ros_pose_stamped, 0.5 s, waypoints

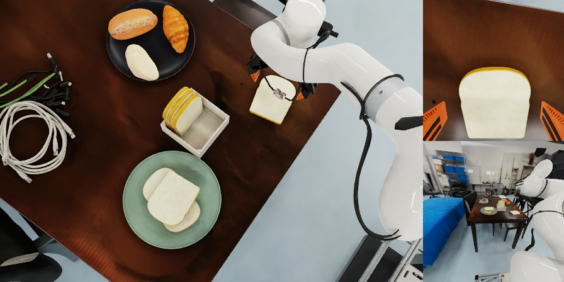R 707 -262 38, -1 8 -100, -98 -18 0, 121. Camera 558 249 1429, 15 -20 -97, -81 -58 0
pose: {position: {x: 0.7072, y: -0.2620, z: 0.0378}, orientation: {x: -0.769, y: 0.638, z: 0.030, w: 0.026}}
gripper: {position: 0.1210}

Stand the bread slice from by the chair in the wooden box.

pose: {position: {x: 0.7064, y: -0.2602, z: 0.0384}, orientation: {x: -0.769, y: 0.637, z: 0.033, w: 0.025}}
gripper: {position: 0.1205}
